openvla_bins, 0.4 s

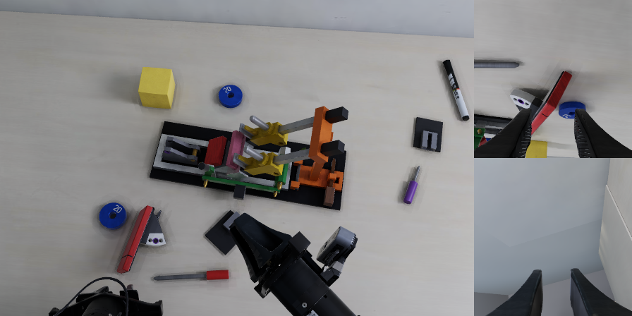R 10 93 685, -67 -69 28, -23 55 80, 21. L -194 221 835, -1 -15 99, -100 7 0, 34. Camera 951, 0 -41 -91

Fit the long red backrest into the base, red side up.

128 128 128 128 128 128 55 129 124 142 154 115 176 86
